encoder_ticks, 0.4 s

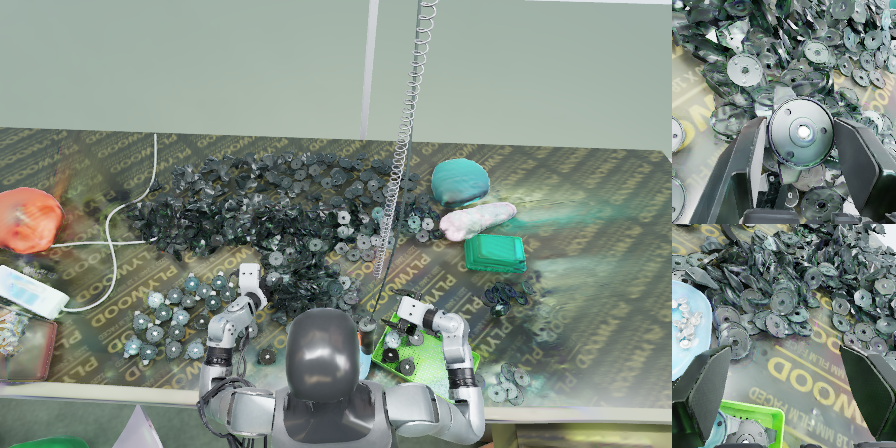R joints -10 -40 -13 -15 9 6 66, 273 -153 138, 50 73 -45, 86 -40 31, 69. L joints -30 39 5 -10 -65 55 9, 366 149 114, 79 -38 -49, -23 -91 34, 42. Camera -143 1 1114, 57 -2 -82, -2 -100 1
1940,1597,1898,1876,2147,2121,2799,69,1701,2488,2104,1938,1306,2676,2148,42

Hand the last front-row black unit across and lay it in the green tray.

1853,1617,1942,1917,2089,2069,2752,68,1630,2302,1961,1904,1389,2642,2113,0
